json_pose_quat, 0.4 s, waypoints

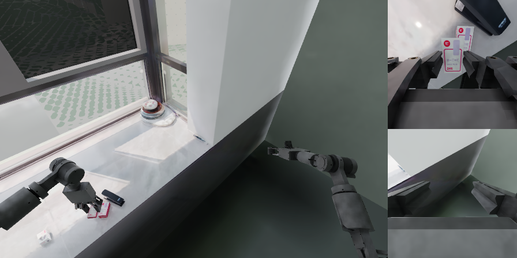R 752 -455 237, 76 0 -65, 2 -100 3, 74. L 494 469 81, -1 1 -100, 12 -99 -1, 38. Base. Camera 104 -2 970, 74 -1 -68, 0 -100 1
{"right": {"position": [0.752, -0.455, 0.237], "rotation": [0.009, 0.909, 0.015, 0.416], "gripper": 0.074}, "left": {"position": [0.494, 0.469, 0.081], "rotation": [0.004, -0.998, -0.058, 0.006], "gripper": 0.038}, "base": [0.000, 0.000, 0.000]}

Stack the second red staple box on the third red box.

{"right": {"rotation": [0.009, 0.909, 0.014, 0.417]}, "left": {"position": [0.518, 0.445, 0.052], "rotation": [0.002, -0.999, -0.045, 0.005], "gripper": 0.037}, "base": [0.000, 0.000, -0.003]}
